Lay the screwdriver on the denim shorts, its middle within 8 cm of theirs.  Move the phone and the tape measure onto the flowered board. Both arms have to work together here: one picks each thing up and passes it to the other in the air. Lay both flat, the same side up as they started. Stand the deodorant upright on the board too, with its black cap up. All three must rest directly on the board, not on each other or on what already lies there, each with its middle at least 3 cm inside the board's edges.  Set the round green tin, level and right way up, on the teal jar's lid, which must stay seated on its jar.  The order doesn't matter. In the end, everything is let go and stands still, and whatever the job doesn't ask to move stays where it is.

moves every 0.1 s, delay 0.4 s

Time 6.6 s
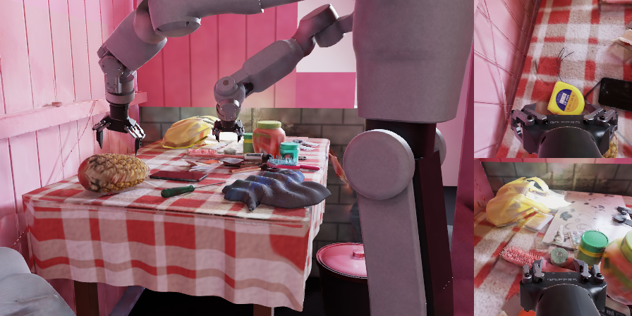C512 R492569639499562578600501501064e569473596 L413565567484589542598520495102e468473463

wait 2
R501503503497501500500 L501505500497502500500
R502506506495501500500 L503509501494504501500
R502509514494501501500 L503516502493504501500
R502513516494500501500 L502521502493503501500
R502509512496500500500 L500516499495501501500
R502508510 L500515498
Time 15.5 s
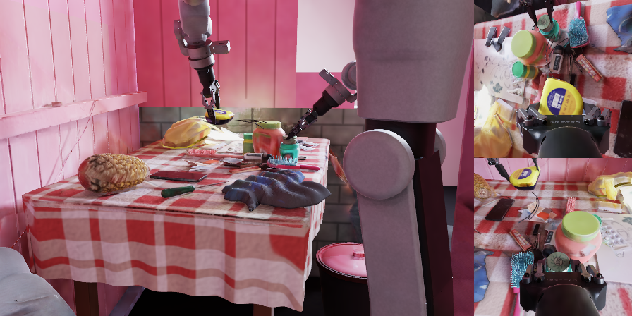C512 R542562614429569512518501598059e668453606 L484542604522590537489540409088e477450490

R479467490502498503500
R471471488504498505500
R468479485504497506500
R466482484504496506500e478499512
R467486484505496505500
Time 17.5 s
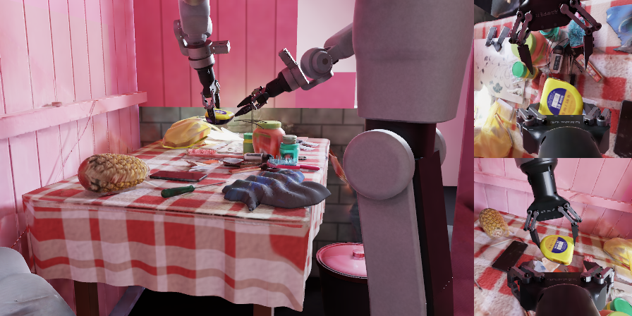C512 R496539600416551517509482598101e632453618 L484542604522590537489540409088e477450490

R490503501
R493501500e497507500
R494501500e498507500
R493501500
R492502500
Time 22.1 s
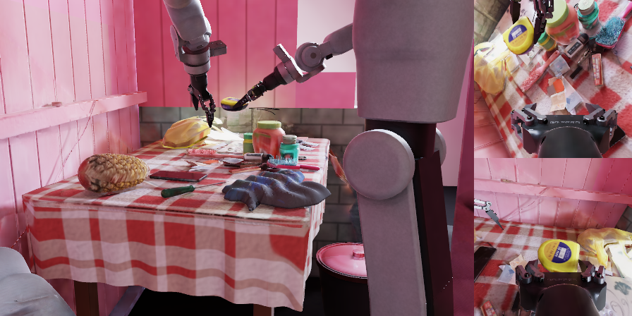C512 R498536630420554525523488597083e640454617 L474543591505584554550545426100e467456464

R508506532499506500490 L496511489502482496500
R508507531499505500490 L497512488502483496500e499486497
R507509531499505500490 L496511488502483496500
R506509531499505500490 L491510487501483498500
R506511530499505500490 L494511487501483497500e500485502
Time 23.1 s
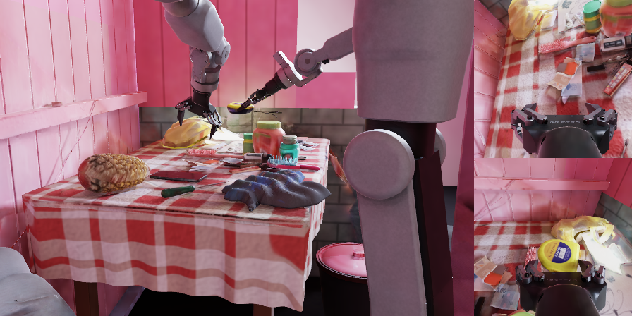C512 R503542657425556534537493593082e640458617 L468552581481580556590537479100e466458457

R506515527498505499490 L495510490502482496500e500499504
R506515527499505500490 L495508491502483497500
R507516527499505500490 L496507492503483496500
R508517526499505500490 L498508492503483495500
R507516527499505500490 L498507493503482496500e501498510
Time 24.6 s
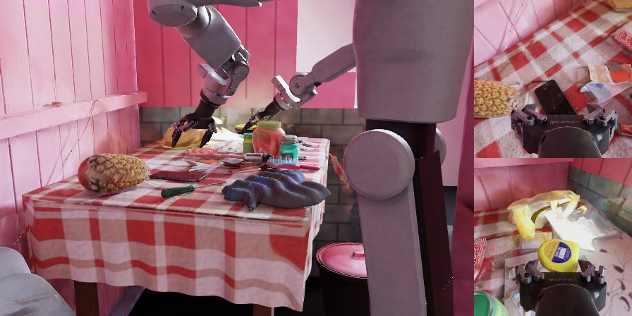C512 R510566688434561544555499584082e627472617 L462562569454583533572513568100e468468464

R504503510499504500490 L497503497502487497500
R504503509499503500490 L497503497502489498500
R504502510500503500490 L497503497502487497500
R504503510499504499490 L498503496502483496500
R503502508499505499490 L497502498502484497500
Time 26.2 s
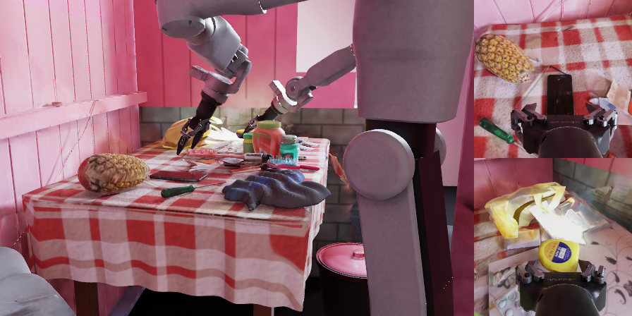C512 R512572695440564548564501577082e622476616 L460564566452587514530501595100e471472472

hold
hold
R500503500 L498505501500500500492
R500506501 L496510502500501500492
R501511500 L493521501500501499494
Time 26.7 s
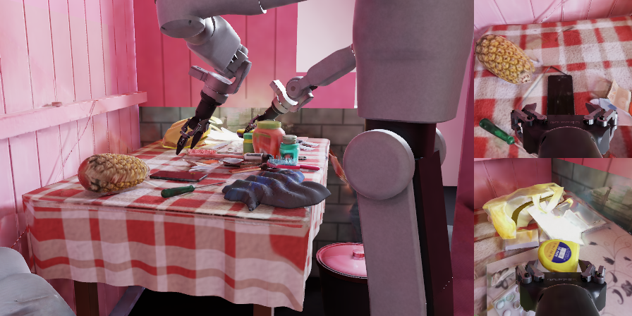C512 R512571696440563549564501577082e622476616 L460564566452587514530501595100e471473471

R501514500 L492528501
R501511500 L494521499e502502506
R501509500 L496517500e502500507
R501508500 L495514502
R501508499 L495514500
R501508498 L497514499
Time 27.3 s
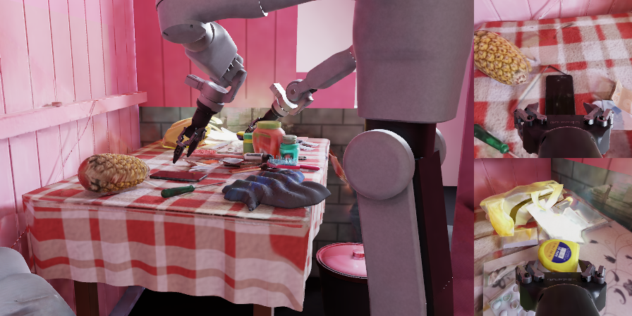C512 R512574697440563549564501577082e621478615 L457571567453587515531500595093e471475472

R501507499 L498512500
R501507498 L498511500
R501505499 L499508499
R501505499 L500507500
R500505499 L500509500
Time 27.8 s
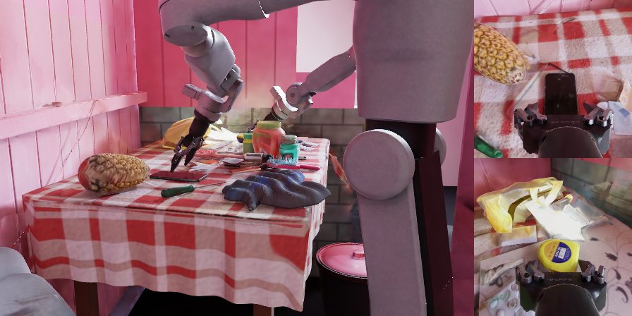C512 R512577697440563549564501577082e619479615 L455577568452587515531500595093e472476474

R500505498 L500509499
R501504498 L500508499
R501503499 L500507500
R501502499 L501506500
R501502499 L501504499
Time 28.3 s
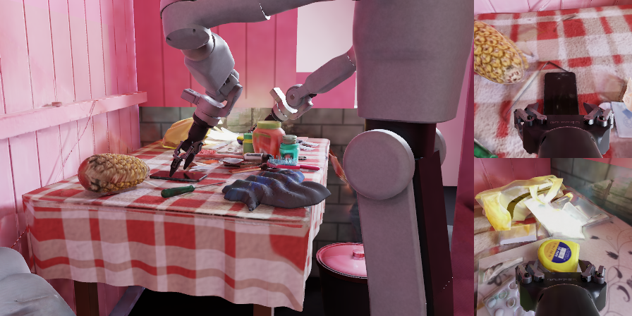C512 R512578697440563549564501577082e619480615 L455581568452587515531500595093e473478474

R501502498 L501502500
R501502499 L501502500
R501502499 L501502500
hold
hold
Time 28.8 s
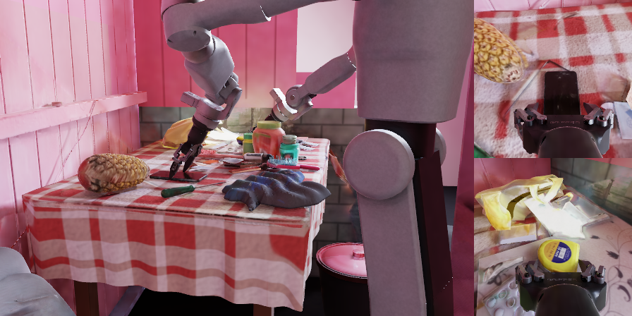C512 R512579697440563549564501577082e618480614 L454582568452587515530500595093e473479475

hold
hold
R500500500500500500521 L500500500500500500460
R500500500500500500521 L500500500500500500460
R501496499500500500518 L500500500500500500460
R502492498500500500507 L500500499500500500460
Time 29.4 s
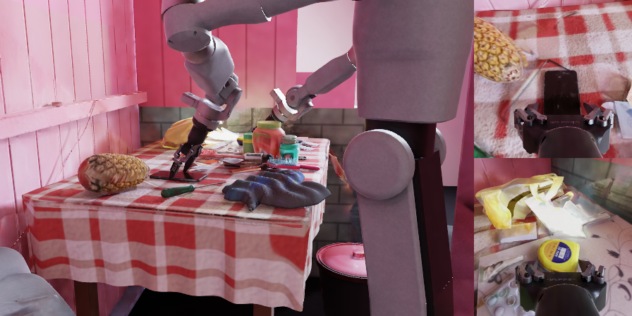C512 R512579696440563549564501577082e619480615 L454583568452587515531501595093e473479475

R503483495 L500494499500500500460
R503478491 L500489500500500500460
R501475485500497500500 L503478505
R499477479500495500500 L505469510
R498480476501490500500 L509471516501508502490
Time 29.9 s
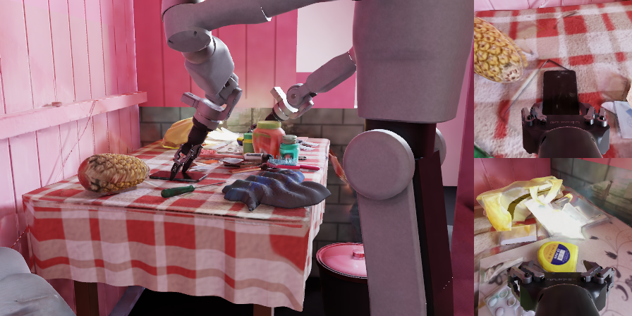C512 R513577696440563549564501577101e621479615 L454583568453587515531501595075e473478475

R497481474502486500500 L512477518500516503490
R499483474502485500500 L513484516500519503490
R498483474502485500500e519493499 L511484516500519503490
R497484473503485500500e517495499 L512485516500518503490
R496483473502485500500 L513485517500518503490
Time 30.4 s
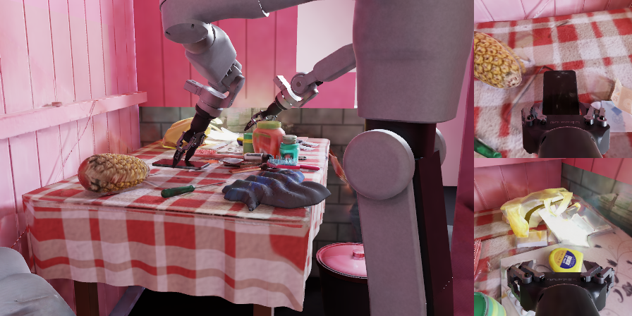C512 R513565688435562544556500583101e630471617 L457573572453586517537502593075e472474475

R496483473502485500500 L512486516500519503490
R497483475503485500500 L511486516500519503490e498494496
R498486474503485500500 L512486517500518503490e498495497
R497486473503485500500 L514486518500518502490
R497486472502485500500 L513485517500518502490
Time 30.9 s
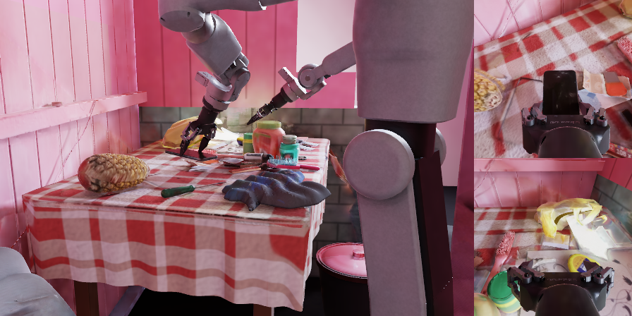C512 R512557675425560528532496595101e638467616 L464567580457584532566505575075e471469474

R497486472502485500500 L511484517500518503490
R498487473503485500500 L512486517500518503490
R498488473503485500500e504499499 L512486517500518503490
R497490472503485500500e503501499 L512486518500518503490
R496489472502486501500 L510485517500518503490e503471511
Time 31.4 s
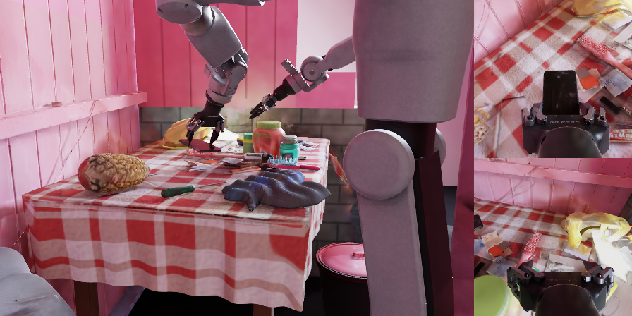C512 R510549661420559509505491599101e641463616 L471562588467583544587509549075e470464474

R496490470502485500500 L510485517500518503490e505466514
R496490471503485500500 L507484518500518504490
R495491470503485500500 L507485517500518504490
R496494469503485500500 L509486516500518503490
R495495469503485500500 L508486515500517503490e510471515
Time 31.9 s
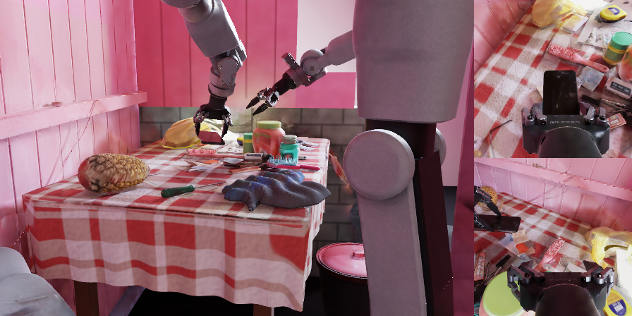C512 R510544647420559491478486597101e642461616 L479556595480583553598512517075e471456477

R496496469503485500500 L506487515500517504490e512470517
R495497470502485500500 L503487514501518504490
R493499471502485500500 L502489512501518503490
R491502473502489500500e487506501 L501490510500517503490
R489504474502492500500e490508501 L502490510500517504490
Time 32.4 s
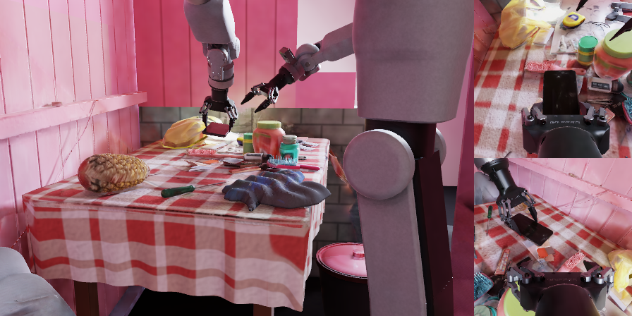C512 R508540632425560473453481586101e639460617 L485551603495582556597517484075e474445483

R487506475500496500500 L501490510501518504490
R485508478 L500492508501517503490
R491507487 L497493506501510502490
R492507491 L497493506501510502490
R491508494 L500494505500513502490e500507503
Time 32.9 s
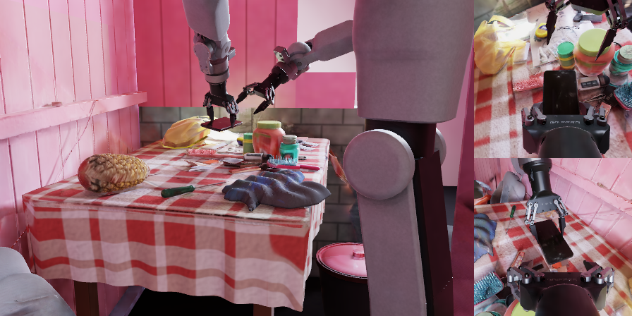C512 R504540619431561461438477575101e633461617 L489548607510583555585521452075e478439489

R493507494 L498494505501510502490e498510501
R494507497 L499494506501508501490
R494506498 L500496504501509501490
R494506497 L500495505501508501490
R495506498 L498498502500504501490
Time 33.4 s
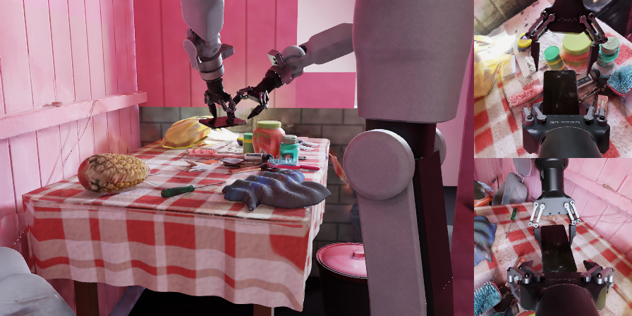C512 R499543613431561460437478574101e629463618 L490547609519584551571524434075e480439492

R495506498 L498498502e496508497
R497504498 L499498501e495510494
R497503498 L500497502
R497504499 L500497502
R498504499 L500497502
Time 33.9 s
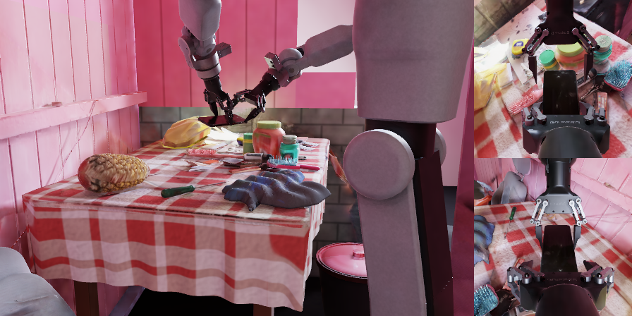C512 R497546612431561460437478574101e627464618 L490546610524584549562525426075e481440494

R499502500 L499497502
L499497501
L500498501
hold
hold
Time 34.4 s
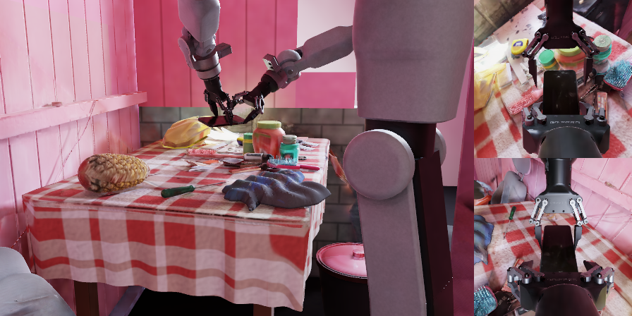C512 R495547611432561460437478574101e626464618 L490546610524584549562525426075e480443493

hold
R500502501500500500460
R500503501500500500460
R499503501500500500460
R500503499500500499460
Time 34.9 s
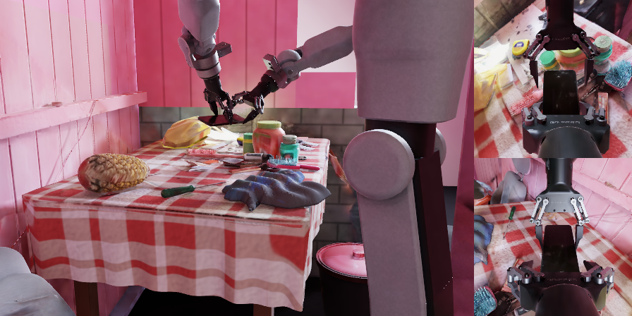C512 R495547611431561460437478574101e625464618 L490545610524584549562525426075e480443493

R500502499500500499460
R501502499500500499460
R501502500
R501502500
R501502500
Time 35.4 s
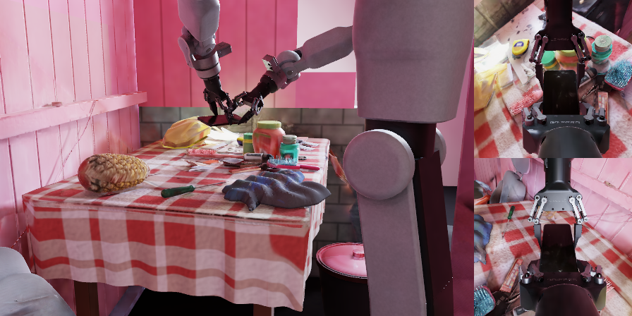C512 R495547612431561460437478574075e625465618 L490545610524584549562525426075e479443493

R501502500
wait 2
R505499503 L500499501500500499516
R510497505 L500499501500500500516
R516491515500502501490 L498495498500500500514
R516482521500505502490 L496495493500499500505
R513478528499510502490 L493490486e491498483
R509478529498513502490 L492487481e489496478
R507480531498514503490 L492490475498500500500
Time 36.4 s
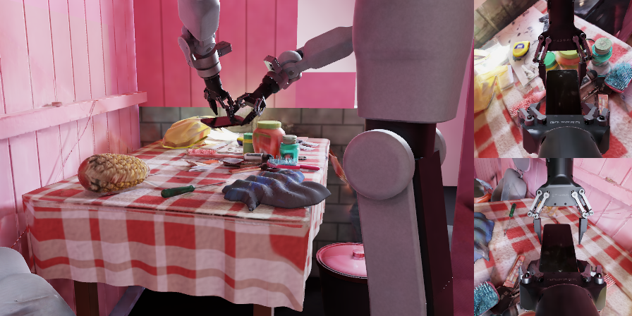C512 R498548614432562461437479575075e627464618 L490544611525583550562525426087e479442492

R507483532498514503490 L492497471
R508487533498514503490e520506496 L491505468497500500500
R508488533498513503490e519507496 L490509466496499499500
R508491534498514502490 L491510468497499499500e491504476
R508492535498514502490 L491511468497499500500e491506476
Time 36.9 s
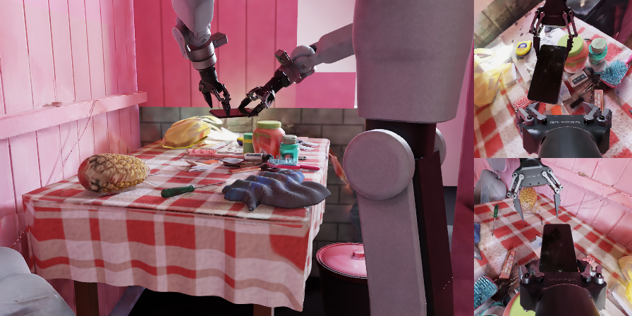C512 R505543628426561473454481587075e638462617 L487538604524583550563526427090e475440484

R508492534498514502490 L492513468496499499500
R509494535498514502490 L494514469496500499500
R509496536499515502490 L491514468497499499500
R510498537499515502490 L491512468497499499500
R509500535498514502490 L491511469497499499500
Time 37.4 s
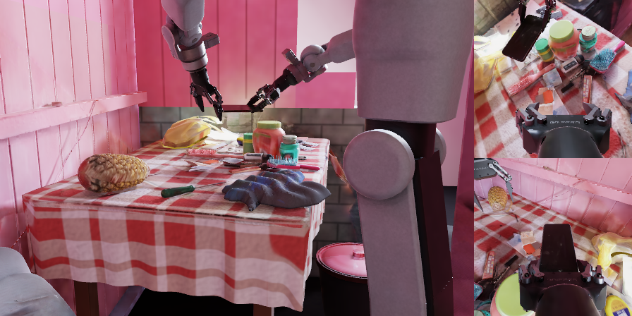C512 R511541645421560490477485596075e646464615 L481540589524585547564523427090e471439472

R509502535498514502490e506510497 L492511469497499500500
R509504536499515502490e505512497 L491512468496499500500
R509505535499515503490 L492512468496499499500e496508478
R509507533498514502490 L491512469497499499500e496509477
R509508534498514502490 L492513469497499499500
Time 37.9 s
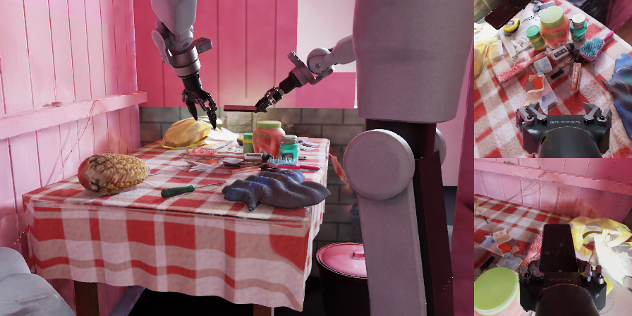C512 R516544662420560509502489599075e649465614 L476545576524586545566519427090e469440463

R507509534499515502490 L493513468496500499500
R508510533499515502490 L492512468496499499500
R507511531498514502490 L490511469497499499500
R508511532499514502490 L492512468497499499500
R508512532499515501490 L491512468497499499500e500508478
